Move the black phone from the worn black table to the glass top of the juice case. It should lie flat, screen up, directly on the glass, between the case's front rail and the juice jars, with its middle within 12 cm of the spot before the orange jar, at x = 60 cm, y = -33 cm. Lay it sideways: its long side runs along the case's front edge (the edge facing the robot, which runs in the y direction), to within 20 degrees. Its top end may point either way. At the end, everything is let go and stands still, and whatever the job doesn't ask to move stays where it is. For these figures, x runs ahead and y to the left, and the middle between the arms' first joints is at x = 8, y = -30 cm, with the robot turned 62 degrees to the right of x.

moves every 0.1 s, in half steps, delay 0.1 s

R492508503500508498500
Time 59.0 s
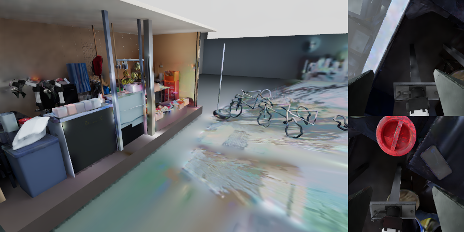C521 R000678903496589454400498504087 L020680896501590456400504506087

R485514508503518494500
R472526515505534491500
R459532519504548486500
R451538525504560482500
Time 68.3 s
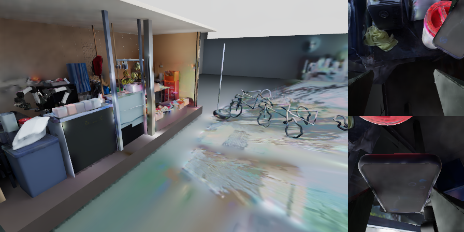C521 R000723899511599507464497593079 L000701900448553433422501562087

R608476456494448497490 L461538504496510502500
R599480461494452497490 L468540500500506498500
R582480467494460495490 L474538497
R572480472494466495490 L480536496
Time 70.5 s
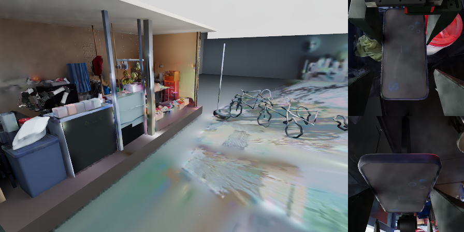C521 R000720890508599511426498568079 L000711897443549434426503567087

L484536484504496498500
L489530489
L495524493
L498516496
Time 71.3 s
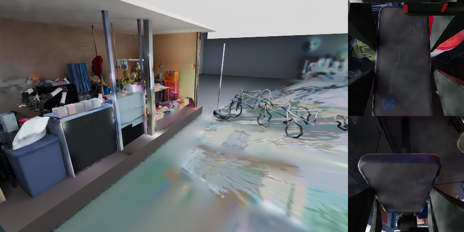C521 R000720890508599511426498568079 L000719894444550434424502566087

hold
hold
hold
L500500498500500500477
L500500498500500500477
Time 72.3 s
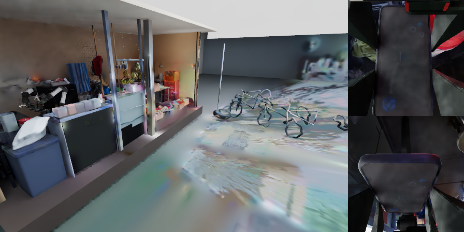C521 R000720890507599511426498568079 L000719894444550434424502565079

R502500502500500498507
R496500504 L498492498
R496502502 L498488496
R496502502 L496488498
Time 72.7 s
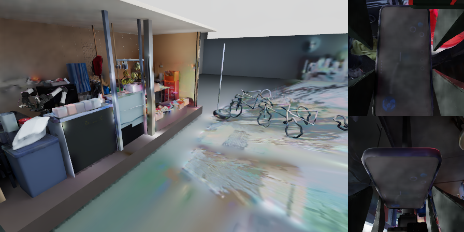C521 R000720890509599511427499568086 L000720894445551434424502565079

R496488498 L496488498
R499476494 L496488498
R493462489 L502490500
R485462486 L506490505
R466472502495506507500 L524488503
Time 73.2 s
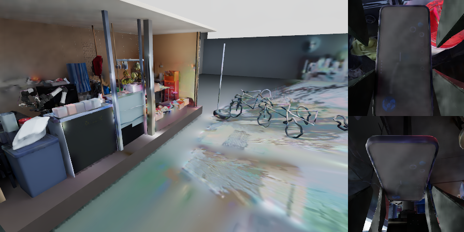C521 R000714890510599510427500568086 L000720894445551434424502565079

R444480514490512513500 L542490499
R432484528488514517500 L577494493
R430478534482516518500 L598496491
R438482533484516516500 L618492491498506496490
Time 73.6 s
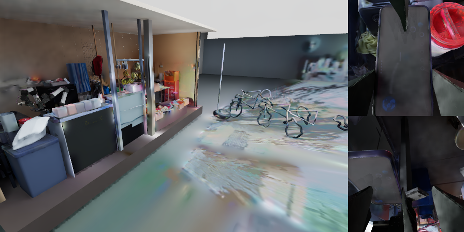C521 R000712893506600508430498571086 L000718892447550431421500561079

R444492530488514515500 L623486494496508498490
R455500521490512513500 L627486497496510498490
R464502518492510513500 L623486500496514498490
R473500511495508509500 L619478500494516499490
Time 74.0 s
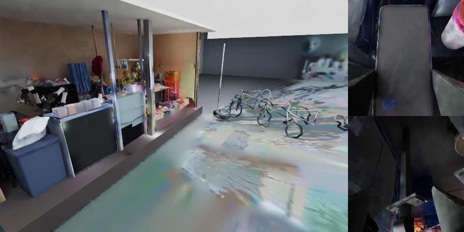C521 R000710898501600502434500575086 L000718889455553429415500553079

R477498505495506507500 L616460491486518500490
R482500500497504506500 L616454487482520500490
R484500500497504506500 L618458489482520500490
R484500500497502506500 L620462492480520498490
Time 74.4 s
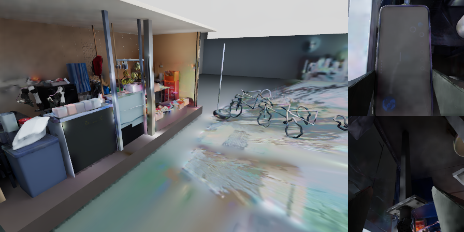C521 R000710899500600501435499576086 L013718890458557429413496548079

R484500500 L624462490476520495490
R488498501 L628464493474518495490
R492498501 L633468495475516493490
L631474499473514493490
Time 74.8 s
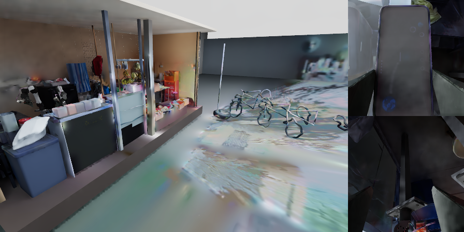C521 R000710899498600500436499577086 L037717892458558430412493547079

L627480501473512491490
L610486505473512489490
L598490507475510491490
L576496507477508493490
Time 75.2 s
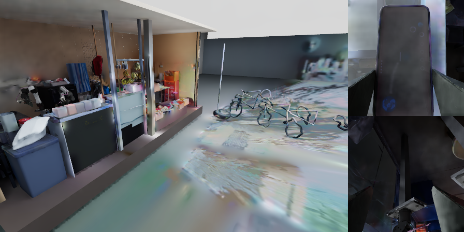C521 R000710899497600499436499577086 L058718896459557429412496548079

L564500507478508495490
L538502504480506498490
L526502499480506498490
L511494491482504502490
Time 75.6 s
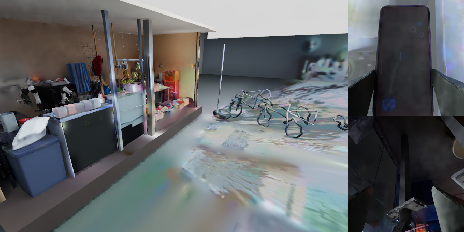C521 R000710899497600499436499577086 L069722900460557428413501550079

L503488488485502504490
L500482486485502506490
L498480486487500507490
L500480486487500507490
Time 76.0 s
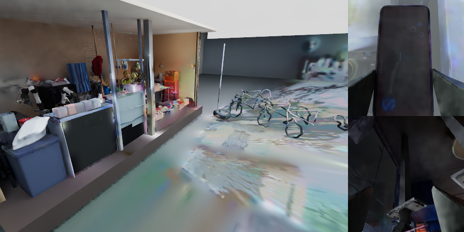C521 R000710899497600499436499577086 L070723900459557428414503551079

L498482486487500509490
L497484488489500509490
L499490492491498505490
L501492494494498503490
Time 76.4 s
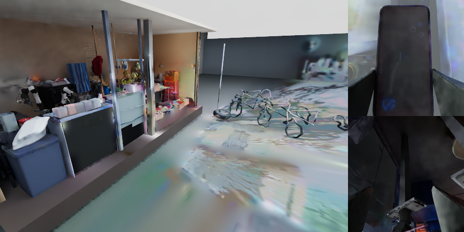C521 R000710899497600499436499577086 L069721899458553427414503551079

L500496498
hold
hold
hold
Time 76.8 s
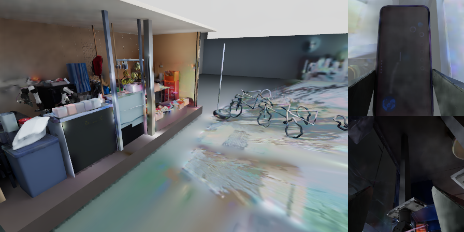C521 R000710899497600499436499577086 L069720899458551425414503551079

hold
L500510502
L500518502
L498524502
L494532503
L489536505504500504490
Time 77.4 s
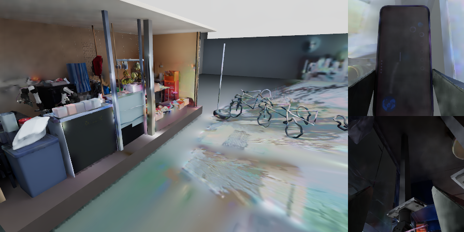C521 R000710899497600499436499577086 L071721898459551424414506550079

L487536507503500506490
L487530507505500507490
L487528507505500507490
L489524505504500504490
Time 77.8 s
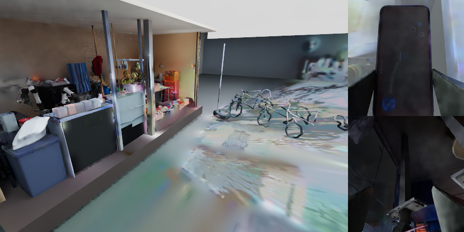C521 R000710899497600499436499577086 L071724898459551424414506550079

L487522507503500506490
L487520507505500507514
L487518507503500506509
L487518507503500506507
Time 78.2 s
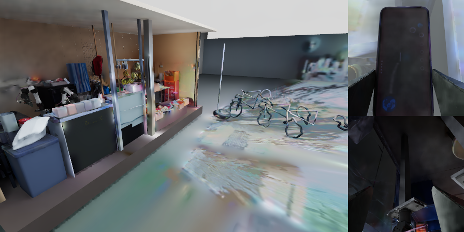C521 R000710899497600499436499577086 L071724898459550424414506550083

L489522509507502505500
L493520509508502503500
L495518507506502501500
L500510504506502501500
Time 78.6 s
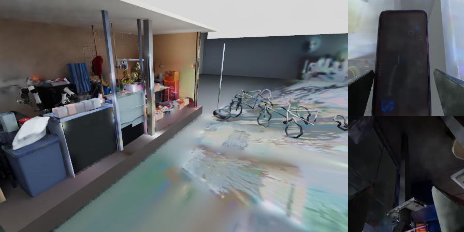C521 R000710899497600499436499577086 L070725898458549423414505550086

L504502502508502501500
L508492501506502499500
L514482498506502497500
L514466498505502494500
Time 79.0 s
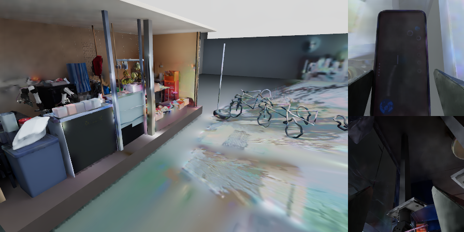C521 R000710899497600499436499577086 L069725898457548424414501550086

L515452496503500492500
L510446497501500492500
L506440499501500492500
L504442498499500492500
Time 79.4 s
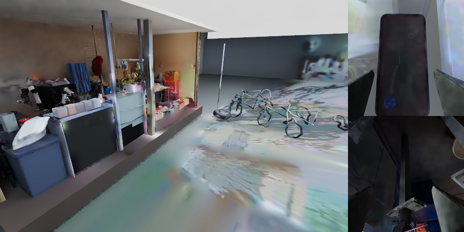C521 R000710899497600499436499577086 L070720898456549425414499550086

L504444498497500490500
L504454498497500490500
L506458499497500488500
L506462499497500488500
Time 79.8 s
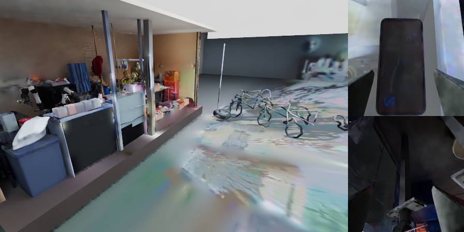C521 R000710899497600499436499577086 L070718898455549425414498550086

L506462499497500488500
L504462498497500488500
L504462498497500488500
L504470498497500492500
L502484498
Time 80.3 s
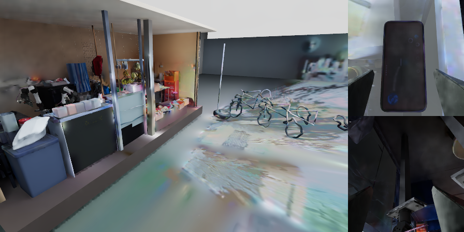C521 R000710899497600499436499577086 L070714898457550425414503550086

hold
hold
hold
hold
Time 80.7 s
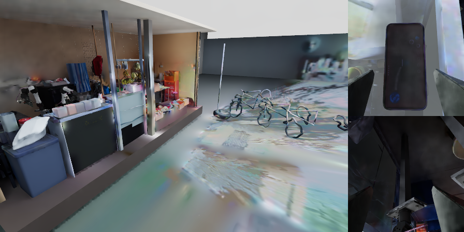C521 R000710899497600499436499577086 L070713898458551425414504550086

hold
hold
hold
hold
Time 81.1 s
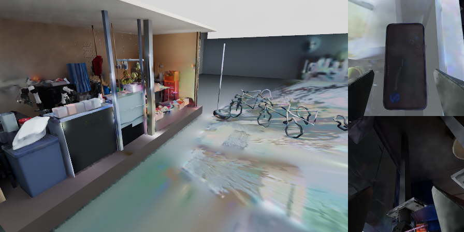C521 R000710899497600499436499577086 L070713898458551425414504550086

hold
hold
hold
hold
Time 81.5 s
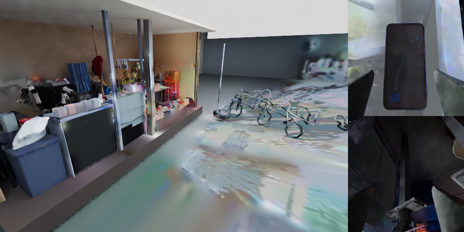C521 R000710899497600499436499577086 L070713898458551425414504550086

hold
hold
hold
hold
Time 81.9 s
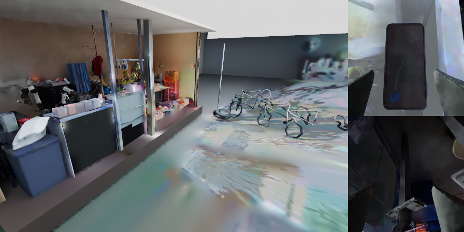C521 R000710899497600499436499577086 L070713898458551425414504550086

done
